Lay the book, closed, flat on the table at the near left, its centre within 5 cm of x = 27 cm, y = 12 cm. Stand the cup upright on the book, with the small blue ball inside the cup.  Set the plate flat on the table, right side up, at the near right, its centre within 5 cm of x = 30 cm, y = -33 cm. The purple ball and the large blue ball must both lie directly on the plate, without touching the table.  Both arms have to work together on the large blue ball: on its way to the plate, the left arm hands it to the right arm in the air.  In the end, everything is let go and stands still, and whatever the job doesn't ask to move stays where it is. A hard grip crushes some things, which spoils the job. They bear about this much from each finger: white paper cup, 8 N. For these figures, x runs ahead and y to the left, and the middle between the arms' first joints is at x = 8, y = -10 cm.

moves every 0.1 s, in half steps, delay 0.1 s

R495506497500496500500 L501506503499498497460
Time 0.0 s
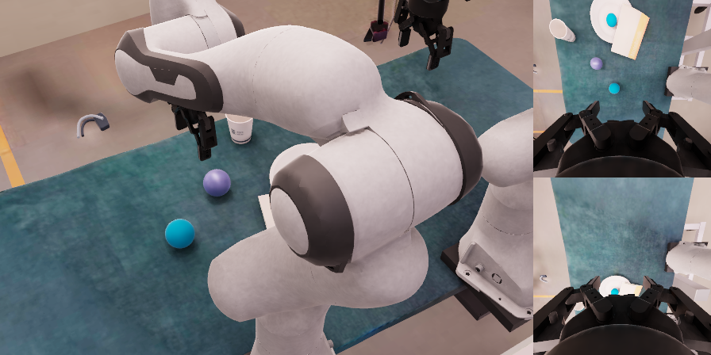C547 R573702518499600500548500412085e630618415 L462704458500600499550499414085e520617355

R490510497502492501500 L504510505498494495460
R477524492503484502500 L507526511495488488460
R467536488503476502500 L509536517493482484460
R456548484504470500500 L512548523490478481461
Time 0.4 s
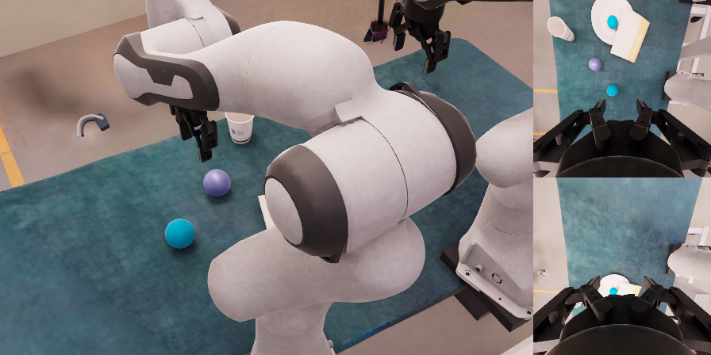C547 R570705517498600501556502417085e631618416 L464707458506600497556494417056e518615359

R451552486506466501500 L514550524491476479470
R468532491503480502500 L509530517494484485480
R469532489503480502500 L509530517494484485491
R463538488505470503500 L514538520493478480500
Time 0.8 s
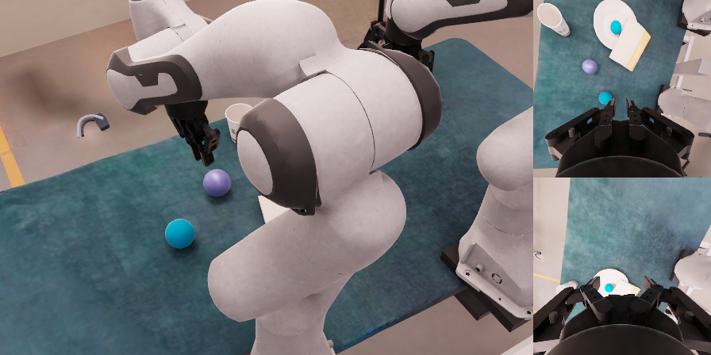C547 R562713515497600504571505430085e631617420 L466716462519598493566482427022e511611370

R466538487503478502500 L511538518494484485500
R468540487503480502500 L504538521494484485500
R462534490503470502500 L516534521494478483500
R466534487503478502500 L513532514494484483500
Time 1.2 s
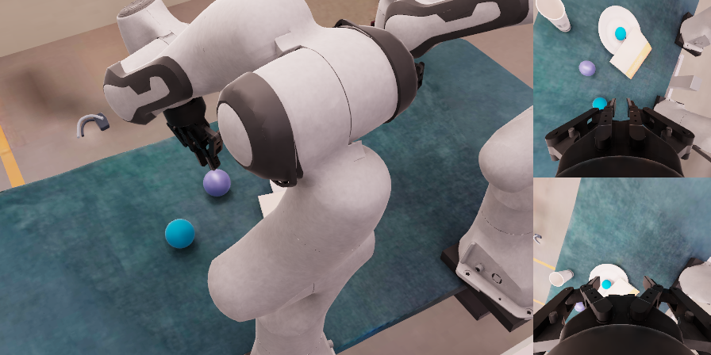C547 R555720512495600507583508445085e631615424 L469724465532594492573470438022e506610379

R466540487503480502500 L507540520494484485500
R462538490505470503500 L512536523492478482500
R466534487503478502500 L510534515493486484500
R466538490503480502500 L507538520494486485500
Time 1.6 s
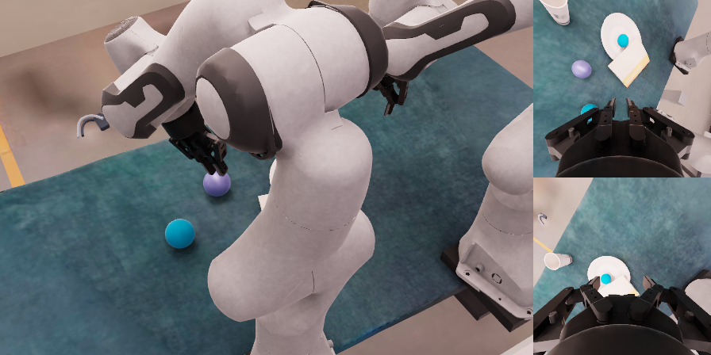C547 R548728509492599508592511462085e627613430 L471732468544589492576458450022e500610389

R464536491506470501500 L514536524495478481500
R468534487504478500500 L513534514495484484500
R467540488502480501500 L508540518493484484500
R462538490503470502500 L513536526492478482500
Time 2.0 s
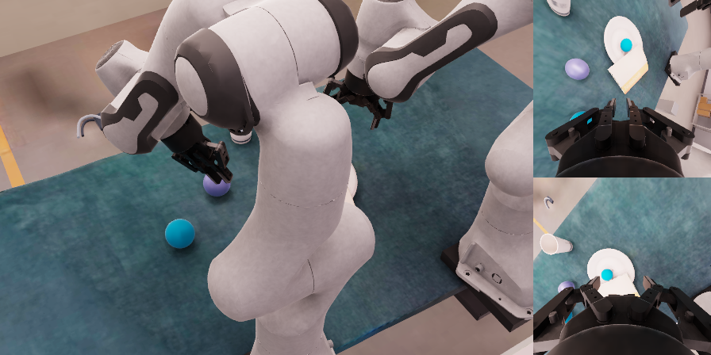C547 R541735507490599510597512478085e621610438 L474740471555583494576447462022e494611399

R466534487503478502500 L512532516494484485500
R465538489503480502500 L506542517494484485500
R462536490506470501500 L512536523494476483500
R467534488503478502500 L509532517495484484500
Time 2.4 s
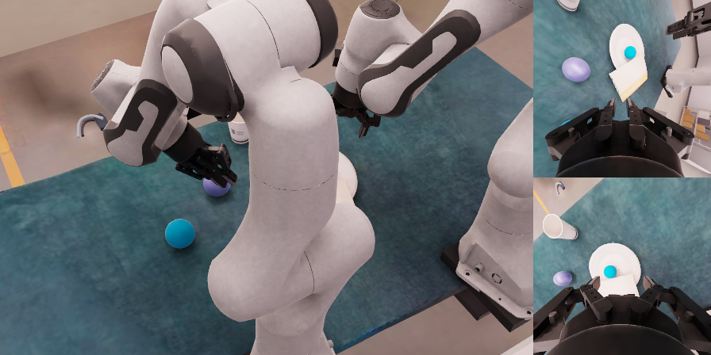C547 R534742505486599511599514497085e614610444 L476746475565576499574437475022e489614408

R466540490503478502500 L506542517494486485500
R462536490505470503500 L511536525492478482500
R466534487502478501500 L512534516494484485500
R476530493502488501500 L508542518494484485500
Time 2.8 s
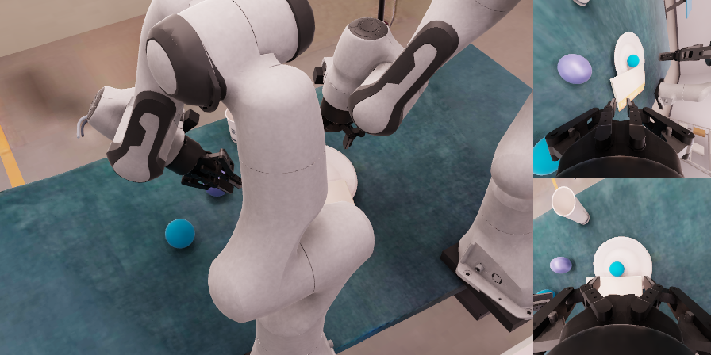C547 R527750502483598511598515516085e605610451 L479755478573568504568427488022e483619417

R484512500503488499500 L510532524494478483500
R485512494502490501500 L509532517495484484500
R493512496 L506534513495488488500
L507518520495486488500
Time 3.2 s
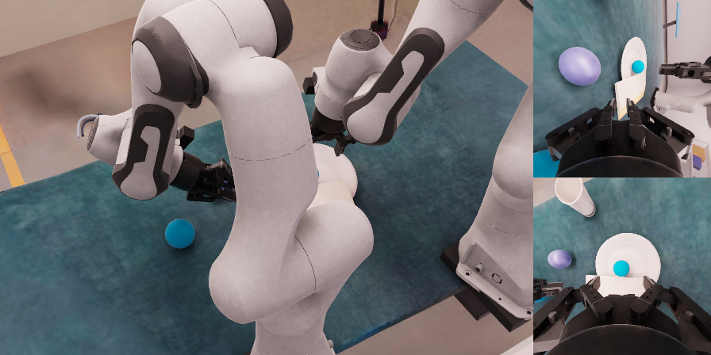C547 R524753501482598511596515523085e599611455 L481762481579560510561420499022e477625425

L508522514495488488500
L504526509496490491500
L503516511499492493500
L504506509500496496500
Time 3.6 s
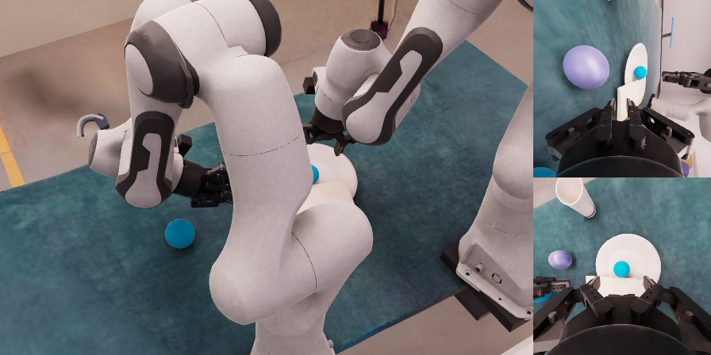C547 R524754501482598511596515523085e599611455 L482766483582555515555417507022e474629429

L502508505500496496500
L501512507498494495500
L503514506497494494500
L505516507497494494500
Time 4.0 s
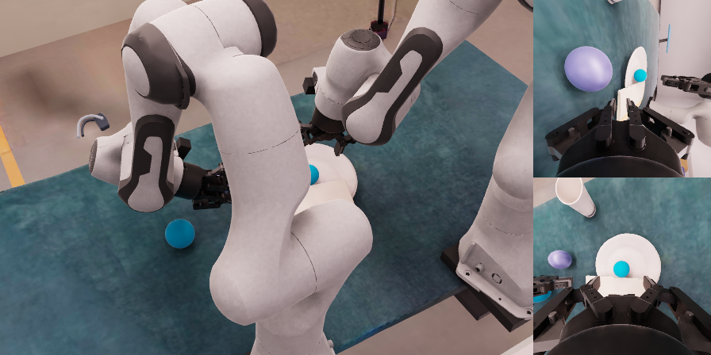C547 R524754501482598510596515523085e599611455 L483768484583552518552415509022e472630430

L502508508
L500502504
hold
hold
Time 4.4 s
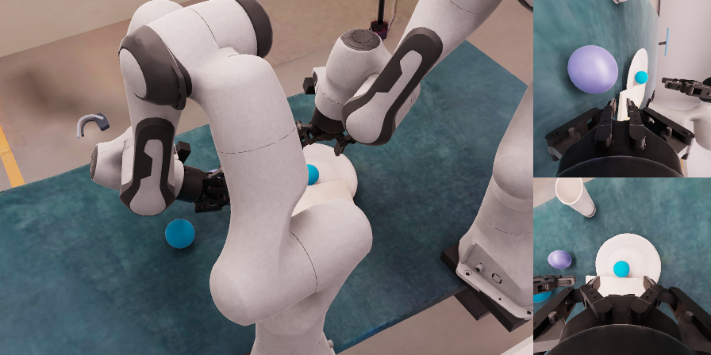C547 R524754501482598510596515523085e598611455 L483770485584551519549414512022e471632431

hold
hold
R496512502500500500489
R494528503500500500489
R487554506500500500492
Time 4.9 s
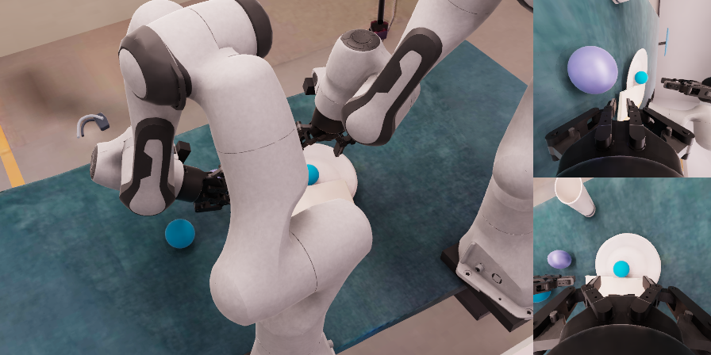C547 R524755501482598510596515523078e597611456 L483770485584551519549414511022e471632431

R483570509
R488546509
R489532507 L502504501
R491526504 L506508501
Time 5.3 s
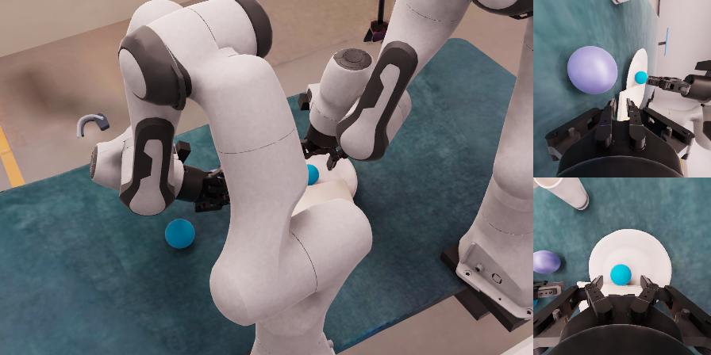C547 R522766503482598510596515523074e585616464 L483770485584551519549414511022e471632432

R492534502 L514520503
R493532505 L520530505
R494512503502500501460 L526528508
R497502501500500500460 L527518509
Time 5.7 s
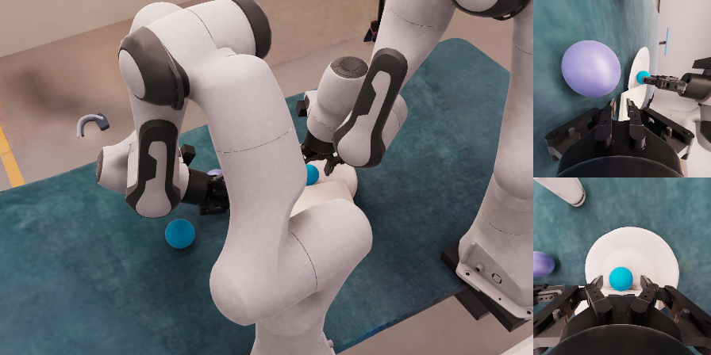C547 R521771503482598510596515523072e580619467 L486773486584550519549414512022e470634433

R498500499500500500460 L529506510
R500500500500500500460 L533504507
R498496499500500500460 L535502506
R498492499500500500460 L535502508
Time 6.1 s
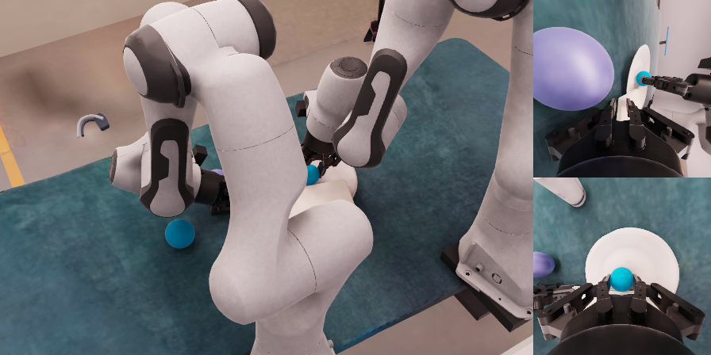C547 R521771503482598511596515523039e580618467 L492774487584550519549414511022e472634435

R500470500500500500463 L527494506505500496500
R500450500500500500463 L519488504510500490500
R503430499500500500463 L505480498515500481500
R504430498 L498480496516502479500
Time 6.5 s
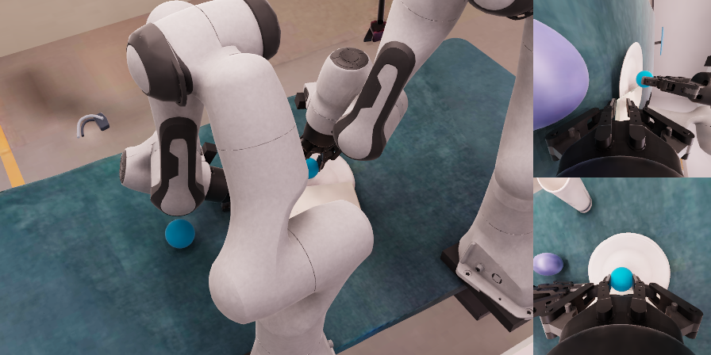C547 R520763503482598511596515523037e586615463 L498772488587545521545411507022e472634435

R503438499 L496482500515504478500
R501464498 L497492501509502489500
R500470500 L500486500513502485478
R502464501 L499474497520504477478
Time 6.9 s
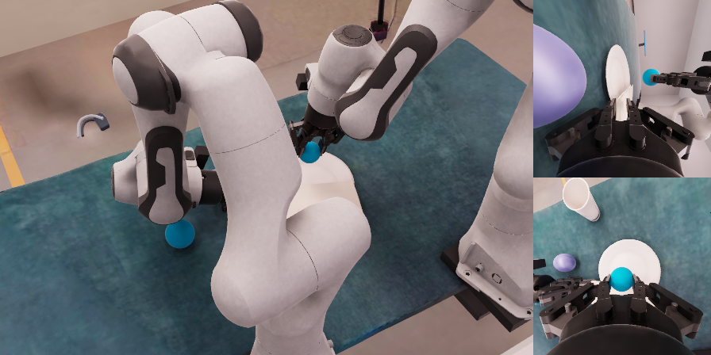C547 R520752503482598511596515523037e598611456 L497768488592532523533406497021e467638435

R502468501 L497470498517504475481
R503486499 L492484498507502488491
R500508500 L502486501505502496494
R497506501 L505484503503500499494
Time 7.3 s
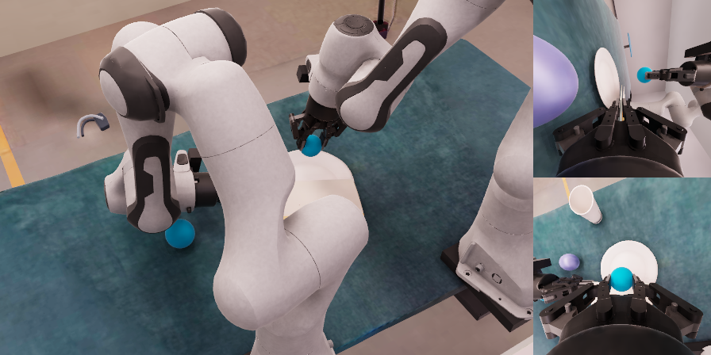C547 R521748503482598511596515523037e602610453 L496763488596518524521403488006e462641435

L501488498500500500494
L499486497
L501486498
L501488498
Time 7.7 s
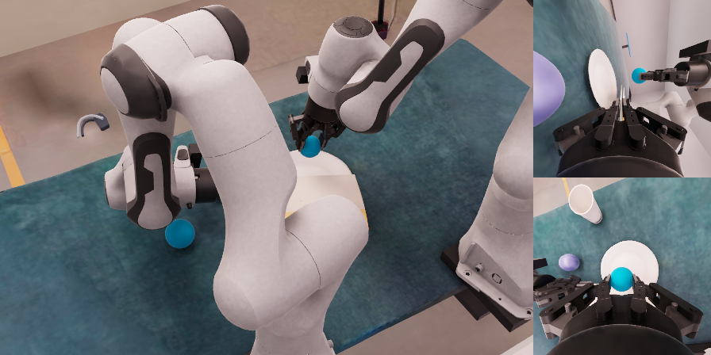C547 R520748503482598511596515523037e601610454 L497760488596517523521403487006e463639434

L501494498
hold
hold
hold
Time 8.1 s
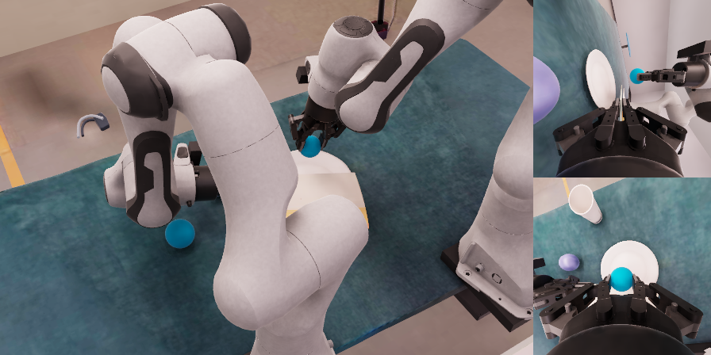C547 R520748503482598511596515523037e601610454 L497759488596517523521403487006e464638433

R490494510486502497490 L498494487
R479488520472504493490 L497490477
R467484530465504492490 L493476455500498500494
R469488531468504491490 L491470440
R483496518477502492490 L492472445
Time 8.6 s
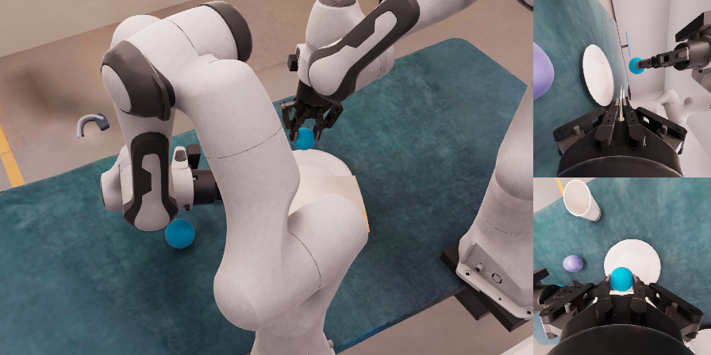C547 R517745507487599493597514517037e598611457 L496756482596517524520403487006e464635430

R483492518481502494490 L488476447500498500494
R483490518481504494490 L487480446500498500494
R481492521476504493490 L481476432500496500494
R485496519484502496490 L486482455
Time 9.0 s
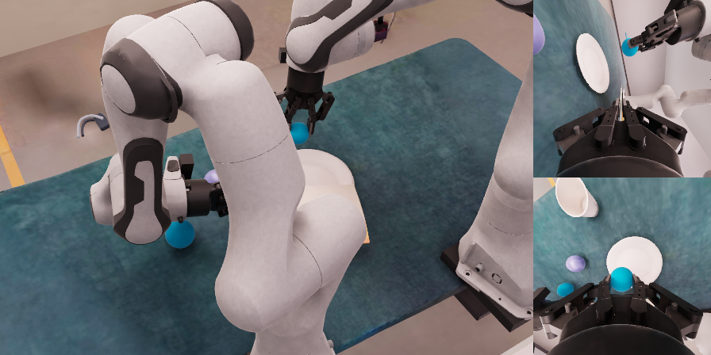C547 R513743510491597478598512513037e592613462 L493751470595517525521403488006e465630423

R487496515486502497490 L481488461
R486494513482502495490 L475496456502500501494
R481490521476504493490 L460492436
R484494523484502496490 L473492455
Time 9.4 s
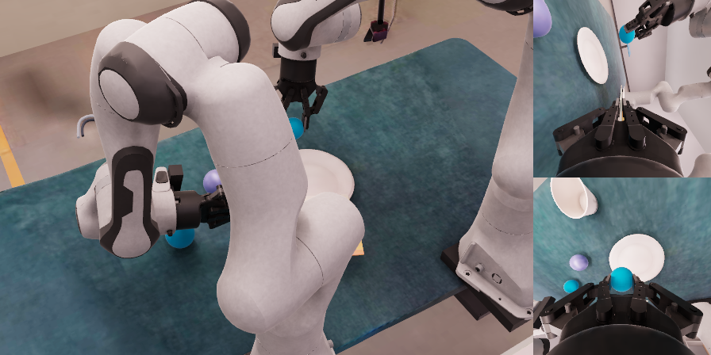C547 R510742513494594466599510509037e587616467 L488749460595517527521403488006e465627418

R487496515484502496490 L474498465500498500494
R486494513481502494490 L467506465
R480490523476504493490 L448508445500496500494
R486496524487502495490 L462504462
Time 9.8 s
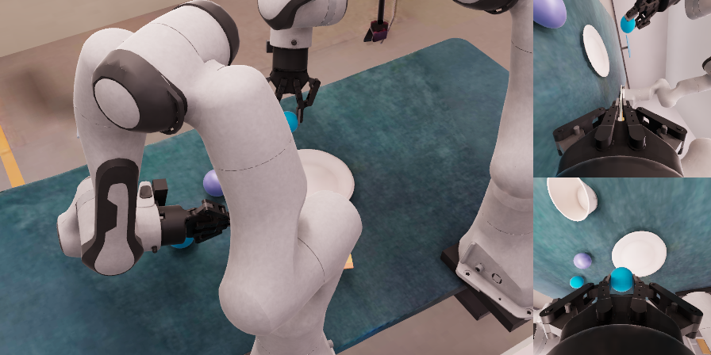C547 R507740516496588453599508506037e582620473 L481749451594518528522403489006e463627415

R488496514487502495490 L465512473
R486492513483502493490 L458522476500500500494
R480492523474504492490 L438526463
R487498523484504496490 L458514472
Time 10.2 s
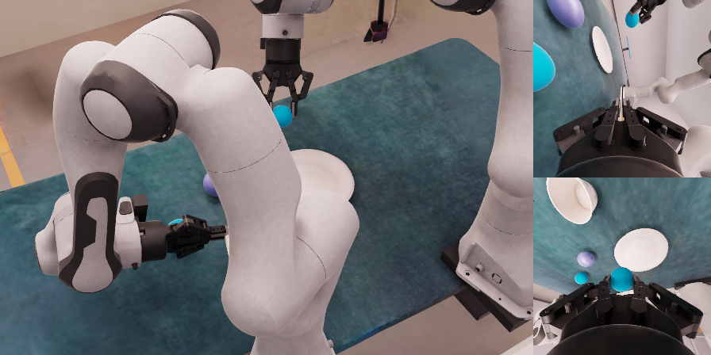C547 R504738518498582442600505504037e576625479 L472752444594518530522403489006e457630414

R486496517484502496490 L464518482
R482488515479502493490 L460530486500500500494
R480490523475504491490 L450536479
R480494535475506491490 L463534479
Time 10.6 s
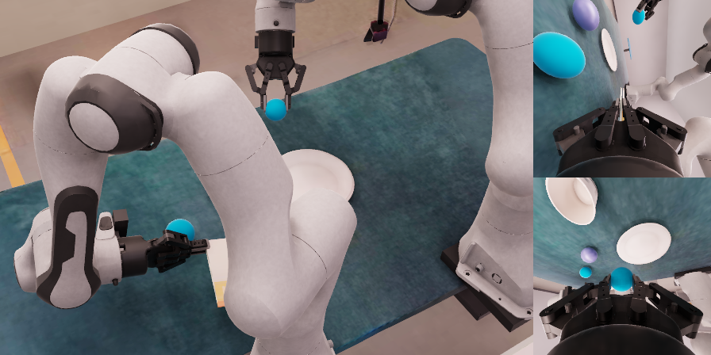C547 R501736522499572431600501501037e571633487 L464757440593518531522403489006e451635414

R475488527471506490490 L478532490
R480488519481502494490 L490536501500502500516
R492504514495500497490 L496536500500500500516
R501504498 L501528503492498509515
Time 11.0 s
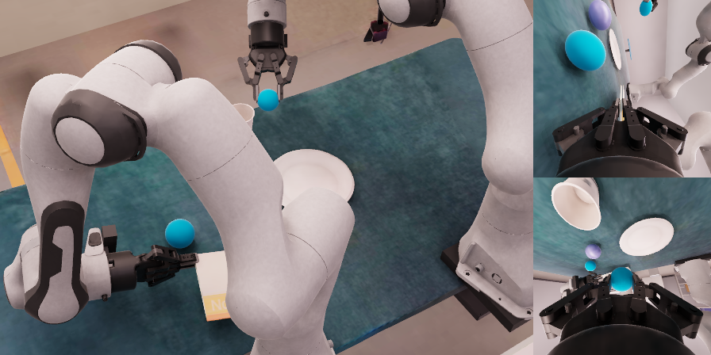C547 R498734527500560420600497498037e567645497 L460763437594517531521403489011e446641415

R500500496 L500526504484496521506
R502506504 L505526507477496528500
R504508505 L509526508474494529500
L504530505475494527500
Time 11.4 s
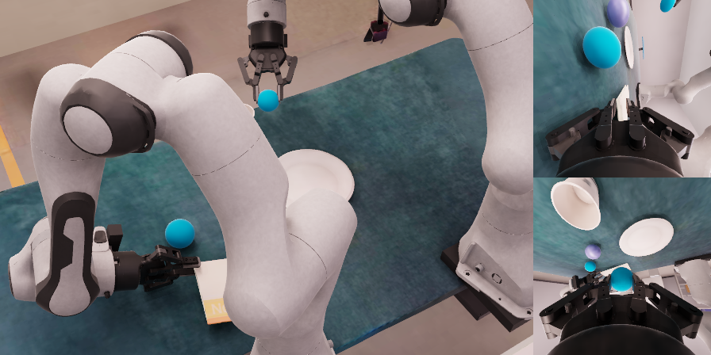C547 R498734526500561421600497498037e567644497 L460769438589534530535406502022e450637416

L499528502478496527500
L478516494486498517500
L460506489493498508500
L460480486
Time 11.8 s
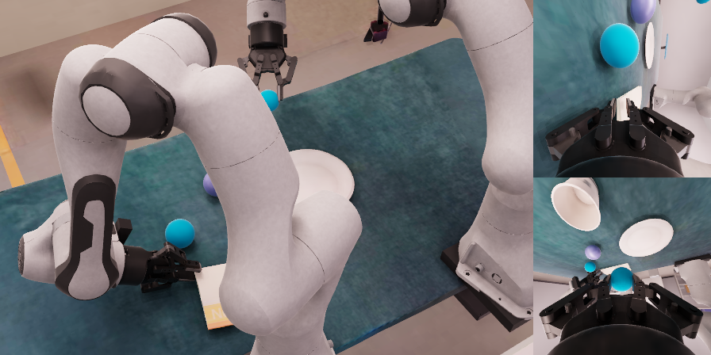C547 R498734526501561421600497498037e567644497 L458773438582551526548414515022e457632416

L472466489
L489462499
L494476499
L498484496
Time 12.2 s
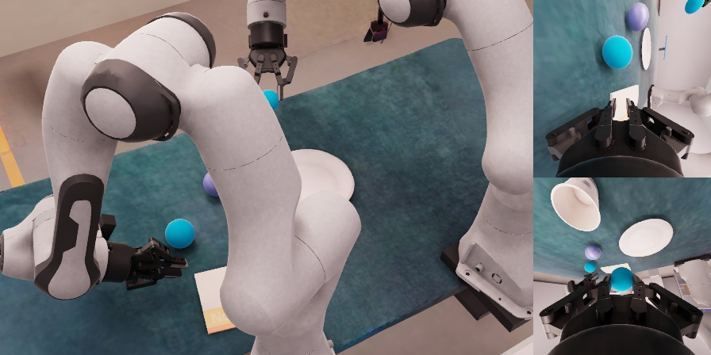C547 R498734526501561421600497498037e567644497 L452767436582550527548414516022e458629413

L499484497
L500480500
L500484500
L501488498
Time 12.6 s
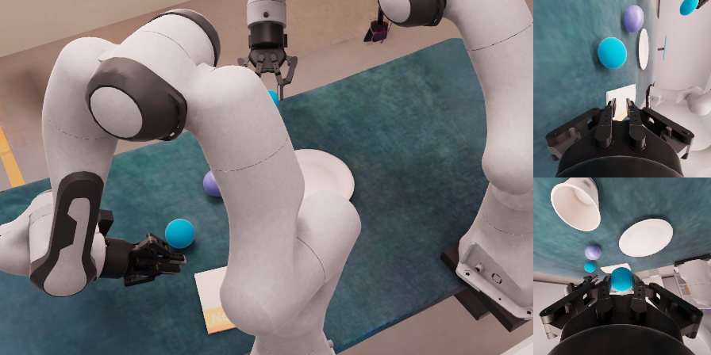C547 R498734526501561421600496498037e567644497 L452763436582550527548414516022e460627412

L500488500
L500484500
L500490500
hold
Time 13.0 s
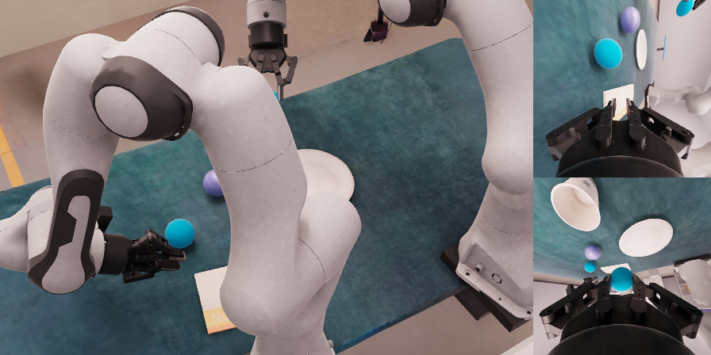C547 R498734526501561421600496498037e567644497 L452761436582550527548414516022e461626410

hold
hold
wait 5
L500498509503502502540
L496494519506504501540
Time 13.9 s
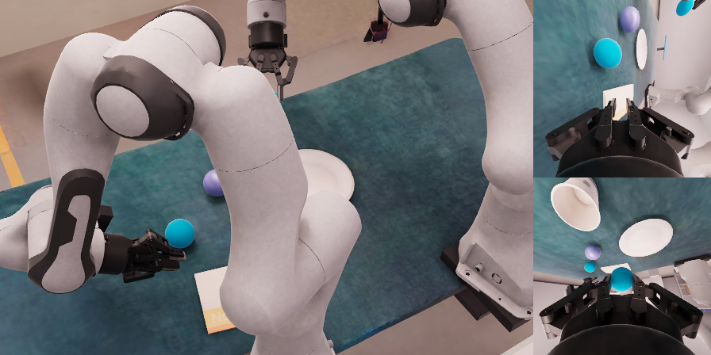C547 R498734526501561421600496498037e567644497 L452761436582551526548414515023e462625410

L493482544514506503540
L491472561520510505540
L490468570522510506540
L489470568522510506532
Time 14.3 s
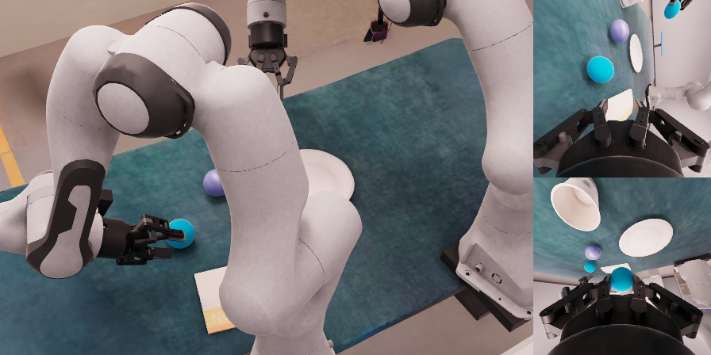C547 R498734526501561421600496498037e567644497 L450757445582550527552414502058e463625411

L490474559522510506522
L492474560522510506513
L495474566522512506500
L495478562520510505500
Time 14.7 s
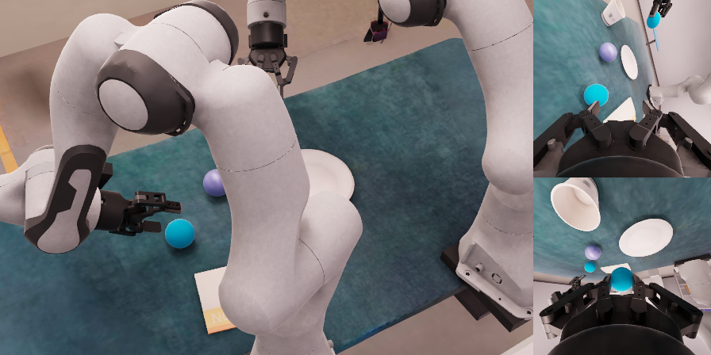C547 R498734526501561421600496498037e567644497 L448752458582550528555418484085e464625413

L497482563520510505500
L496486564525510505500
L499488559520510505500
L502492561520510505500
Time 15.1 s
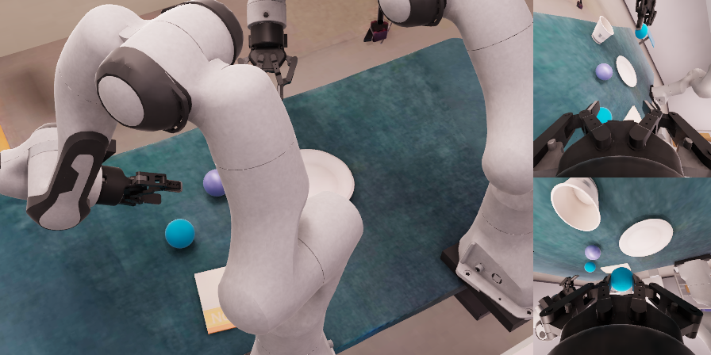C547 R498734526501561421600496498037e567644497 L448748471582549529557425467085e464626415

L505494565523512504500
L504498558519510504500
L507500561520510505500
L506500563524510507500
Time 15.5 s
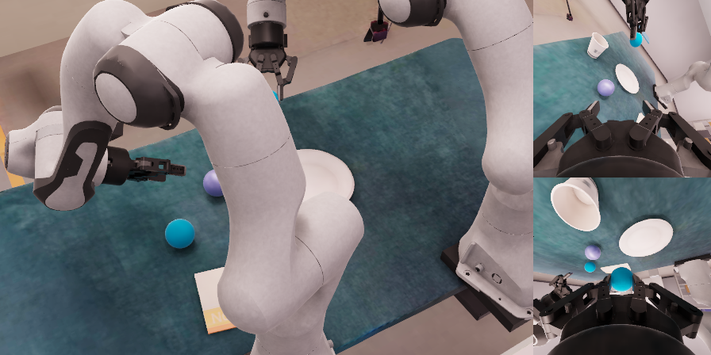C547 R498734526501561421600496498037e567644497 L449748483583548529556433451085e463629419

L506500559520510505500
L508504560520510505500
L507504564525510505500
L507502557520508505500
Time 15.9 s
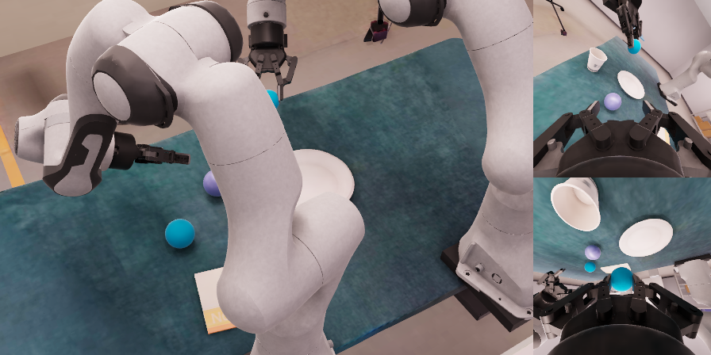C547 R498734526501561421600496498037e567644497 L451748495583546530554444437085e462632423

L512506560518510505500
L513510562522512506500
L513510558520510505500
L516516557520510505500
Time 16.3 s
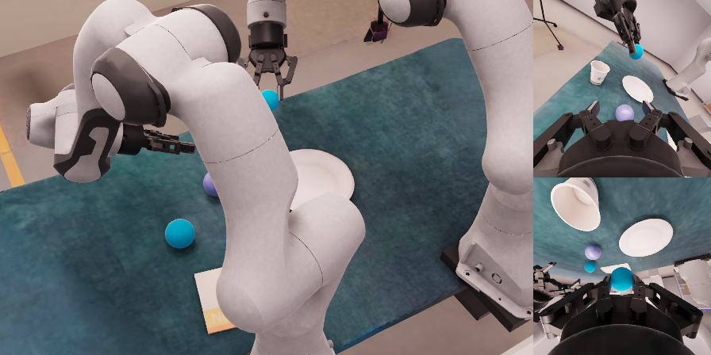C547 R498734526501561421600496498037e567644497 L454750507584545530550457425085e461636428

L516516557522510506500
L518518558520510505500
L522524558520510505500
L520524557522510506500
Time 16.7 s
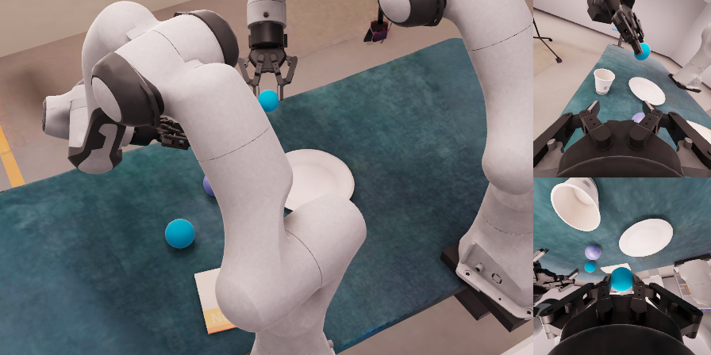C547 R498734526501561421600496498037e567644497 L458754518585544530545471415085e459642433

L520524557520508505500
L523526557519508504500
L519522548519508504500
L514516540514506503500
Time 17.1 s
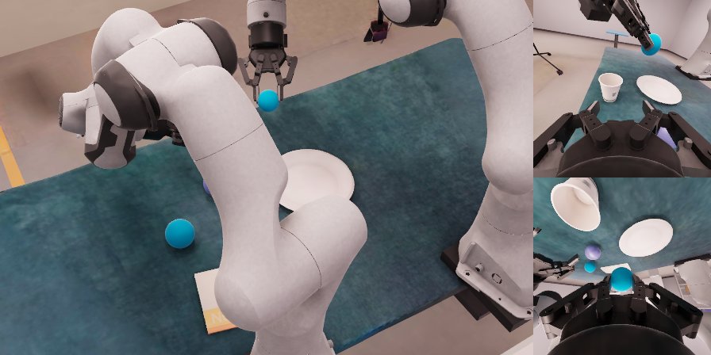C547 R498734526501561421600496498037e567644497 L463760529585543530539486409085e458649438

L512512532511504501500
L510508527511504501500
L505506516506502501500
L501502514504502500500
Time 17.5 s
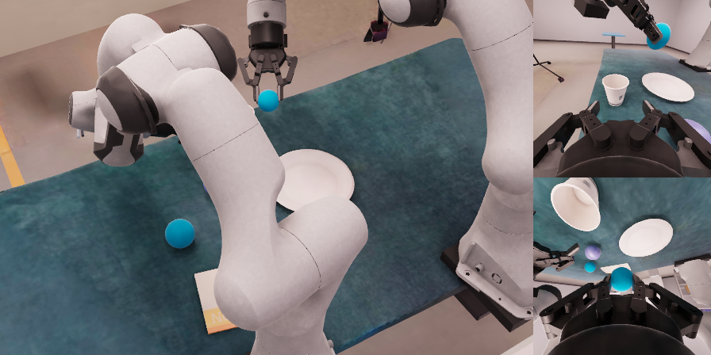C547 R498734526501561421600496498037e567644497 L466763535586542530536493407085e458653441

L503500515504502500500
L506504517504502500500
L506506513504502500500
L504502514506502501500
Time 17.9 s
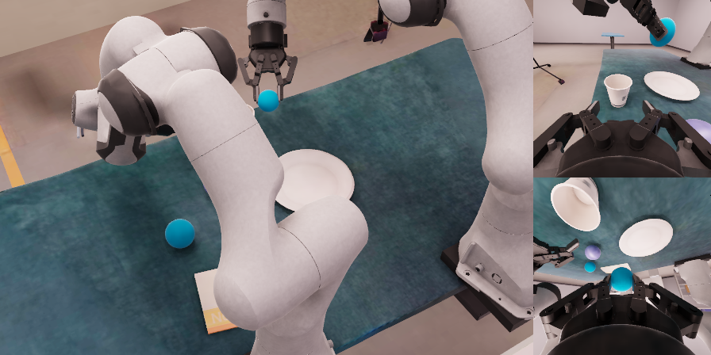C547 R498734526501561421600496498037e567644497 L467764537586542529534496406085e458656443

L503502515
L502500513
L501500507
L498496503
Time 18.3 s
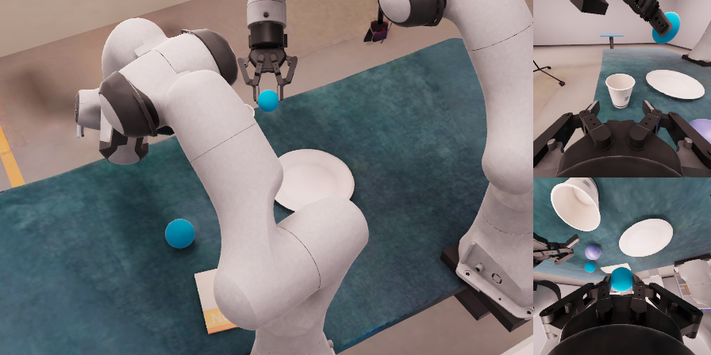C547 R498734526501561421600496498037e567644497 L468765539586542529533499406085e458657444

L499496502
L499496502
L499496502
L499496502
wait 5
L508504502
L513508505
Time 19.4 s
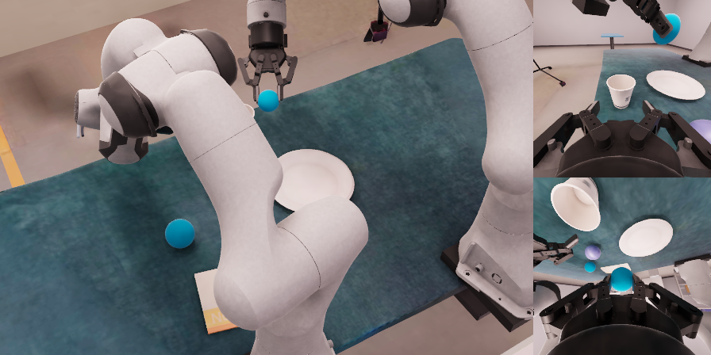C547 R498734526501561421600496498037e567644497 L467765539586542530533499406085e458657444

L533518512
L545526518
L553530521
L548528520
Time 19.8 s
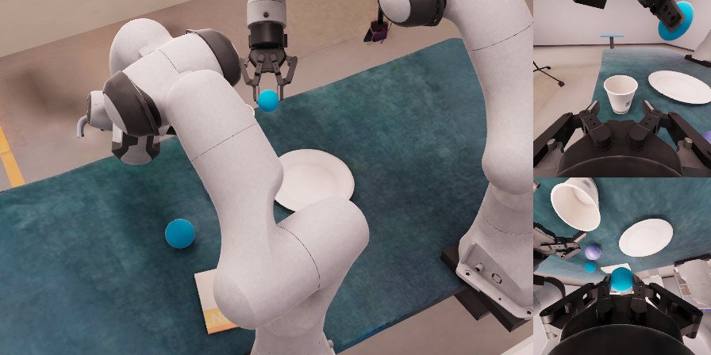C547 R498734526501561421600496498037e567644497 L475768542586542530533498406085e459658445

L538520515
L533520514
L523516508502500501480
L515512506502500501480
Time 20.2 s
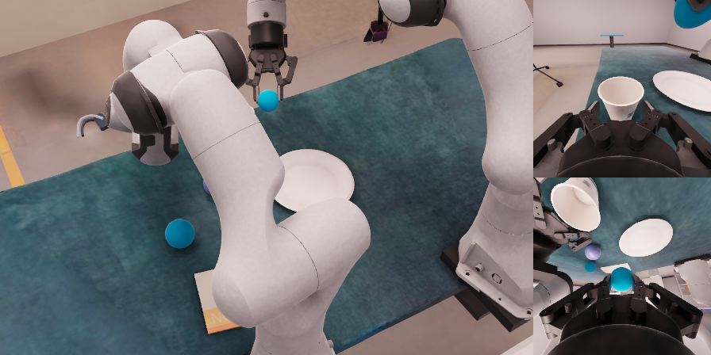C547 R498734526501561421600496498037e567644497 L483772545586542530533499406083e461660448

L505504503502500501483
L501500503500500500493
L499498502
L500496500
